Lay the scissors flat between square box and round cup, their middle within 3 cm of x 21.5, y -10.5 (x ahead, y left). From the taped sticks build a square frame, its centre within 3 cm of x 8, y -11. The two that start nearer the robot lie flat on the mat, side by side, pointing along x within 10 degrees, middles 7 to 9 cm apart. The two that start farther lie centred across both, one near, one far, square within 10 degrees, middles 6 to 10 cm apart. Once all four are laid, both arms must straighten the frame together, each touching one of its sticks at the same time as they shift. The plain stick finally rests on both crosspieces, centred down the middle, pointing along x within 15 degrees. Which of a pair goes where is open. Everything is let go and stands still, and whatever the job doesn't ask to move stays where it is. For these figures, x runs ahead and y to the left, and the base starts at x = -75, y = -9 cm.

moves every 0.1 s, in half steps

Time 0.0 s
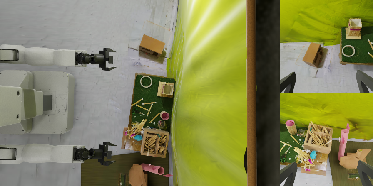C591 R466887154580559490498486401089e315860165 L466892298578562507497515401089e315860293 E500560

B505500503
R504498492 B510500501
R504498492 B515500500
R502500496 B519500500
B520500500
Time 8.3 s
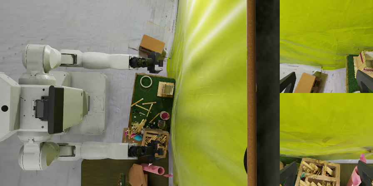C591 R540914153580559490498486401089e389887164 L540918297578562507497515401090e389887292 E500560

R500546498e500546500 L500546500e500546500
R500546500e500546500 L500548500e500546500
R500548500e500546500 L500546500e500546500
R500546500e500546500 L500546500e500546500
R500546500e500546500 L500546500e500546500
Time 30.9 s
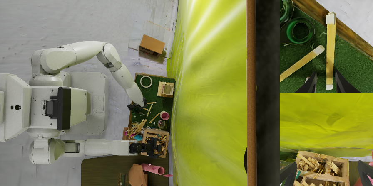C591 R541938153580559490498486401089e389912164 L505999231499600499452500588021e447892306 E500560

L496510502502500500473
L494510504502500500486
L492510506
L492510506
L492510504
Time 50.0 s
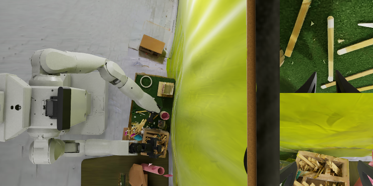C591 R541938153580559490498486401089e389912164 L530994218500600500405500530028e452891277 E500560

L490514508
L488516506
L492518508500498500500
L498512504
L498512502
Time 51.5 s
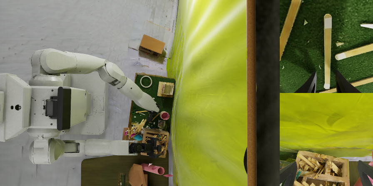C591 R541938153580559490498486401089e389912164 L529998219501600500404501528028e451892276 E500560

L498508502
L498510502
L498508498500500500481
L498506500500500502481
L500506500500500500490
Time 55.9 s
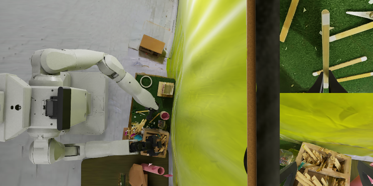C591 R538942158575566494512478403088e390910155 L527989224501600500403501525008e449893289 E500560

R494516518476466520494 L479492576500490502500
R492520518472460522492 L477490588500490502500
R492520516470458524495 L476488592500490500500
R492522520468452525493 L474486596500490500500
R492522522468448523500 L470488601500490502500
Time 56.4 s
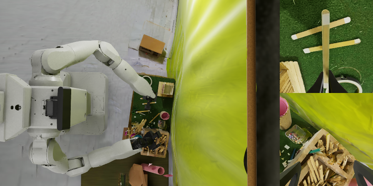C591 R534947168561579505550467420076e399903133 L522985245500600500402500518008e442894309 E500560

R494522520468444521494e572442397 L470488601500488500500
R494524518468442521500e577440411 L472488600502488500500
R500518516470444514493 L470488599502488500500
R506512516474446510495 L470488597500490502500
R504514522476446510493 L470488593498490502500
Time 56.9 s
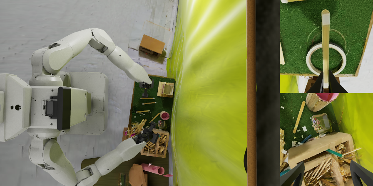C591 R529955177542590511586465464066e415891116 L515980267500600500400500508008e433891328 E500560

R504514522476446508500 L472488592500490500500
R504514526478446506493 L473490582500490500500
R502514528480446506500 L475494570500492500500
R503518530480446506493 L481496556500494500500
R501518532482444506500e546490513 L485496546500494500500
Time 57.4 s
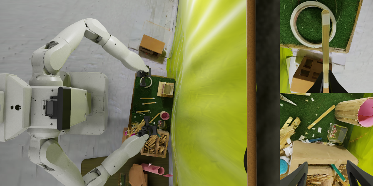C591 R526961184528595512594470516055e429883113 L510977285500600500400500501008e425886341 E500560

R501518534482444506493e544494519 L491498530
R497522544484444506500 L494500520
R495524548484442506494 L496502508
R497522544484442504500 L500502502
R499520542484444504493
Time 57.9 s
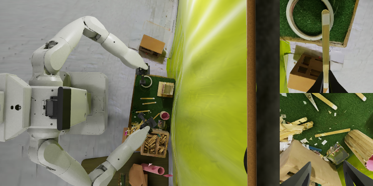C591 R523968193517598509574482564046e439881118 L509977288500600500400500500008e423885344 E500560

R499522542486444504495
R497526544488442504493
R495528544488442506500
R495534544488442508493
R497536546490442508500
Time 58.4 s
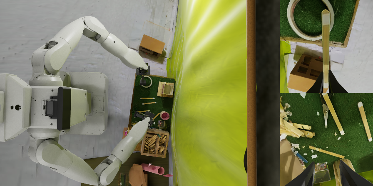C591 R520976202507600504533494594035e448880127 L509977288500600500400500499008e423885344 E500560

R497542546492442506494
R495550546492444508500
R497560534494456508495
R500564530496468506500 Le494510494
R502554516498484502500 Le494510494
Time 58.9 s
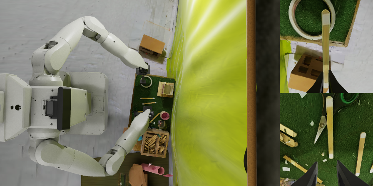C591 R519989211500600501495499600028e455881140 L510976289501600499400501499008e423885344 E500560

R502544506498494500500 L496506500
R500530506 L492508494
R500522498 L494506496
R496514500 L498504498
R494512498
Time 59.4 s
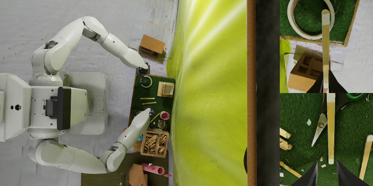C591 R520994211500600500494500600028e455882144 L509977289500600500400500499008e422886344 E500560

R496508502
R496506502
R496506502
R496506502
R496506502
R496506502
R498506502
R498504500
hold
R500504498
R500504498
R500504498
R500504498
R500504500
hold
hold
hold
R500504498
hold
R500504498
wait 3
R494504500
R488506502500498500500
R486506502
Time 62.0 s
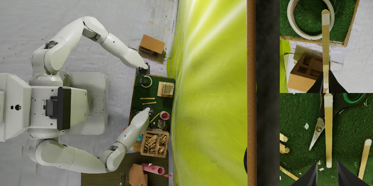C591 R518994212500600500492500600028e455883144 L509977289500600499400500499008e422886344 E500560

R484508504
R486510500500498500500
R492508498
R492510500
R494512502500498500500
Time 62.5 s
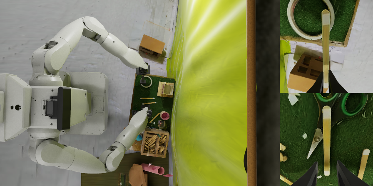C591 R516996212500600500491500600028e454884144 L509977289500600499400500499008e422886344 E500560

R496510502
R496510502
R500510502
R500512502 L498504500
R500514502
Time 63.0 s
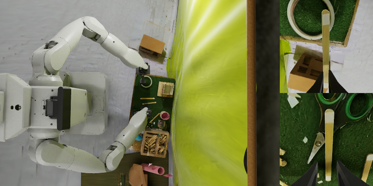C591 R515998212500600500490500600028e454884145 L509977289500600499400500499008e422886344 E500560

R500514504
R500514504
R500500500
R500500500500500500500
hold
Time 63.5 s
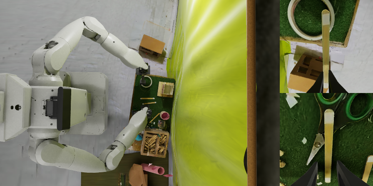C591 R515999212499600499490500599028e454884145 L509977289500600499400500499008e422886344 E500560

hold
R500504502
R500506502
R500506500500500500480
R500506498500500500480
R500506504502500500490
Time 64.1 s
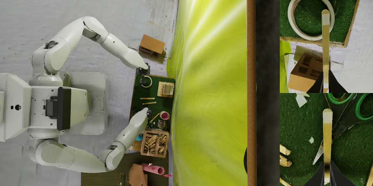C591 R515999210499600497489503599008e454884145 L509977288500600499400500499008e422886344 E500560

R498506512
R498506512
R498506512
R496496512
R498486512
R504474512504504500500
R514466510
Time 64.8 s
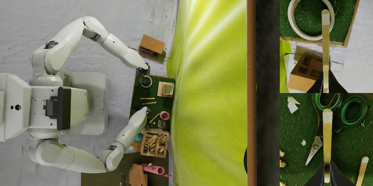C591 R513996213498600499489501599008e454884145 L509977288500600499400500499008e422886344 E500560

R530472505500508500500
R542476509500510498500
R544486515500510498500
R538492523500508498500
R528500521502506500500
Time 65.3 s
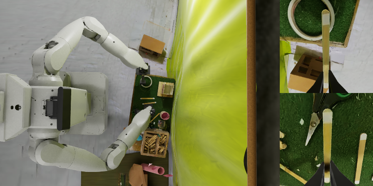C591 R521993214498600498496501600008e456883148 L509977288500600499400500499008e422886343 E500560

R522504518
R516510508
R512514504
R506508502
R504502504
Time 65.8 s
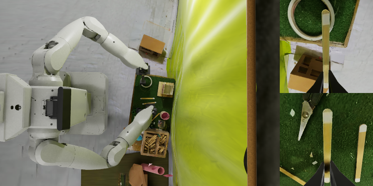C591 R524995215499600499498501600008e457883152 L509977288500600499400500499008e422886343 E500560

R502500504
R502500504
R504500504
R504500504
R502500504
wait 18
R502504502500502498500
R506506506
